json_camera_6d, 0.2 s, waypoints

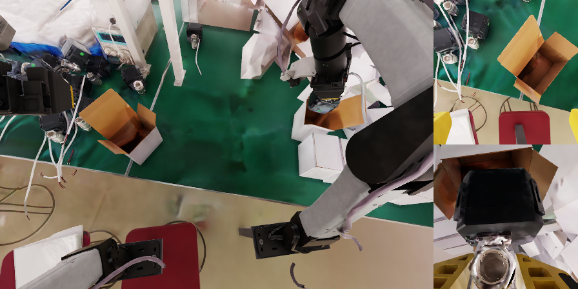R 297 -146 452, 55 34 76, 30 -93 19, 29. L -307 -73 289, -11 -4 99, 99 -6 10, 94. Camera 553, 5 -42 -91
{"right": {"position": [0.297, -0.146, 0.452], "rotation": [-0.777, -0.126, 0.616, 0.304, -0.933, 0.192], "gripper": 0.029}, "left": {"position": [-0.307, -0.073, 0.289], "rotation": [-0.060, -0.997, -0.049, 0.992, -0.065, 0.105], "gripper": 0.094}}

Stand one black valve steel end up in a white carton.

{"right": {"position": [0.323, -0.142, 0.462], "rotation": [-0.778, -0.105, 0.619, 0.303, -0.927, 0.223], "gripper": 0.000}, "left": {"position": [-0.307, -0.073, 0.289], "rotation": [-0.060, -0.997, -0.049, 0.992, -0.065, 0.105], "gripper": 0.094}}
